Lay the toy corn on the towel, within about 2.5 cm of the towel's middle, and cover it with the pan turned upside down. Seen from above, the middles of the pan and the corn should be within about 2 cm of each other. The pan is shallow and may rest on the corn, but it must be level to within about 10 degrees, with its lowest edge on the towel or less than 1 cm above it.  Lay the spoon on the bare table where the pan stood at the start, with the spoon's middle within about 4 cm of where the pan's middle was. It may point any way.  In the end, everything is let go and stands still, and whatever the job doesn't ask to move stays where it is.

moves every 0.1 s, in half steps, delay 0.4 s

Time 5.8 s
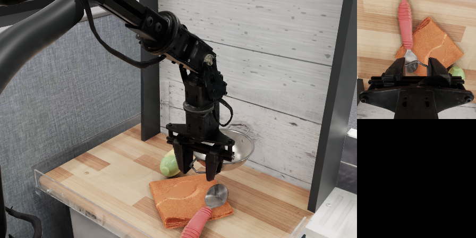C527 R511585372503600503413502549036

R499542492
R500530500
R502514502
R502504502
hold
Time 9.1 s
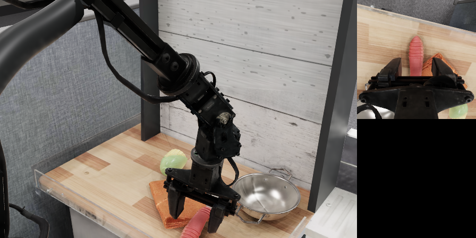C527 R507596360488599506409487540047

hold
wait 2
R500502502500500498465
R500500502500500498465
R498500500500500500479
R498500500500500500490
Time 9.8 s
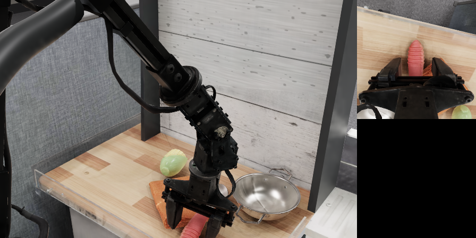C527 R506600360487599505409486539047

R500500498500500500490
R500500500500500500490
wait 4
R504476497
R506454497500502500490
R495440507
R481432517498500502490
R457450548496500501490
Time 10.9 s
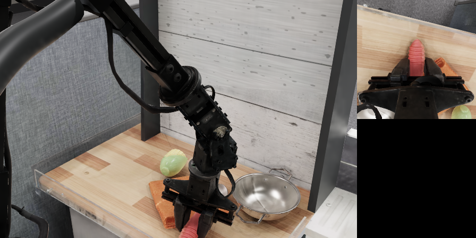C527 R506600361488599505409487539023

R438472577
R420488590497496505490
R416494593497498505490
R414500591497496505490
R414504591495494505490
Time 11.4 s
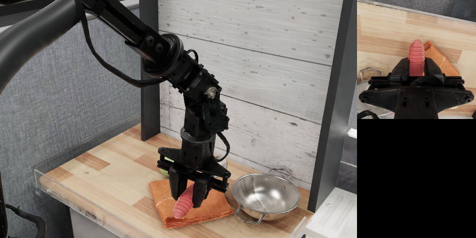C527 R503590367493600507411491544023

R421516584497496505490
R427530575497498507490
R452546538495496505490
R477554508494494503490
R494544501
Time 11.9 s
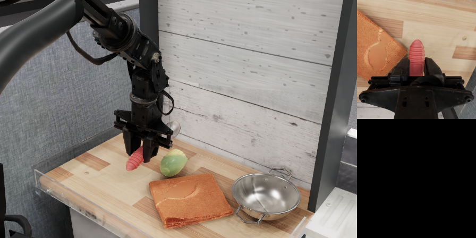C527 R485589392492599509412488546023

R500532500
R500516500
R500504500
hold
hold
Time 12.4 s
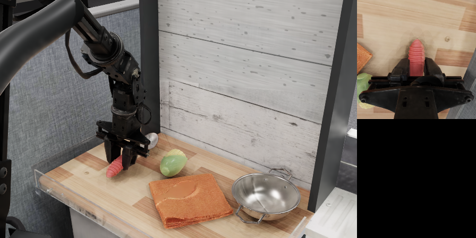C527 R477599399489599506412488545023

R498500502500500500534
R498498502500500500534
R500496502500500500523
R500496502500500500505
R508476499500502500500
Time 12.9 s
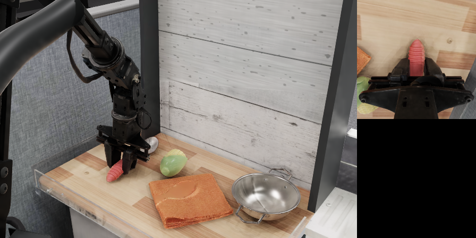C527 R477600399489599505412488545028

R514454498500504500500
R530444495495504495500
R539436492492500489500
R573456490482500479500
R600474490475498470500
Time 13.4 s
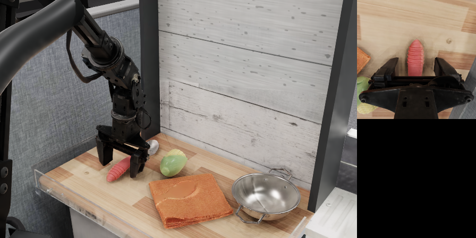C527 R477599399489599506412487545055

R585488488478502475500
R560500484479504483500
R530502483485504492500
R510500486490506500500
R504498485490506502500
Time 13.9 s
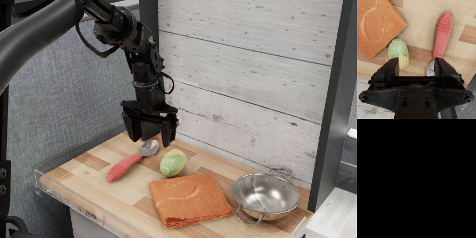C527 R492588402509600502409507540055

R504498485490506502500
R504496485492506501500
R503498483490506502500
R504498487494502501500
R501498496
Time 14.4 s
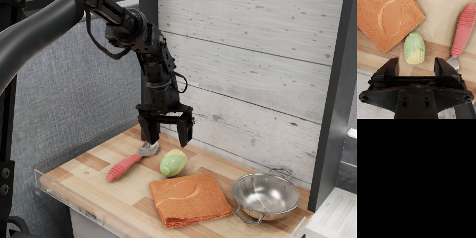C527 R497589402515599498410515540055

hold
hold
hold
hold
R500516500
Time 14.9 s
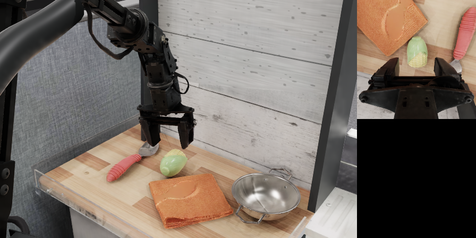C527 R498589400514599494410515541055

R500532500
R502542500
R506546501
R507538505506498499500
R507532507508498499500
R506518509510498496500
R504510512508498497500
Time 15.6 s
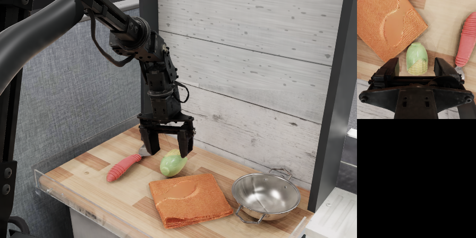C527 R497594398513599489410516541055

R504504512508498499500
R502504512510498498500
R504504512510498496500
R504502512510498496500
R501502508
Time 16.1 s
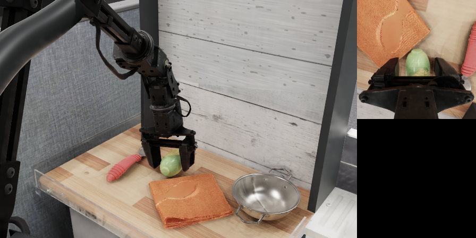C527 R498598397513599488410516541055

R501502504
hold
R500500502500500500466
R500500502500500500466
R500500500500500500479
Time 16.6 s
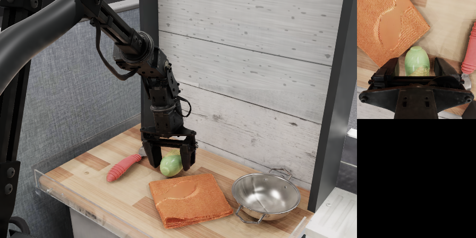C527 R498599398514599492410516541055

R500500500500500500489
R500500502500500500490
R500498502500500500490
hold
hold
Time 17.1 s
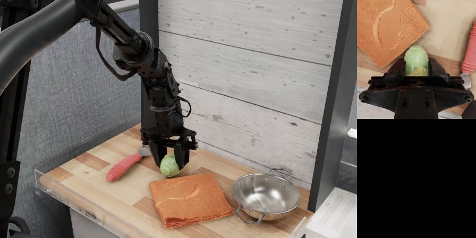C527 R498599399514599492410516541032

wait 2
R498478500
R500454502500498502490
R506454475500502502490
R512456451500506500490
R525472415498512500490
R531488394496514501490
R527504415496512501490
R520516450500508500490
R511524480
R505524493502502500490
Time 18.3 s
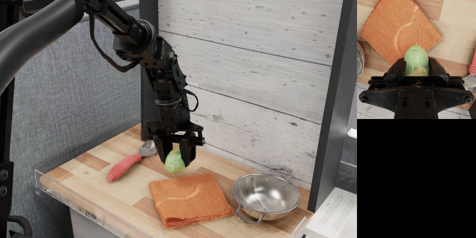C527 R502593388513599492412515545032

R502514500
R502508498
hold
hold
hold
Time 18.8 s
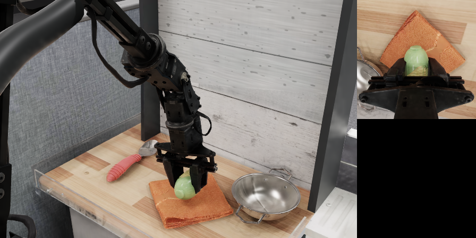C527 R505596379513599491415515550032

hold
hold
hold
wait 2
R498498500500500500525
R498498500500500500525
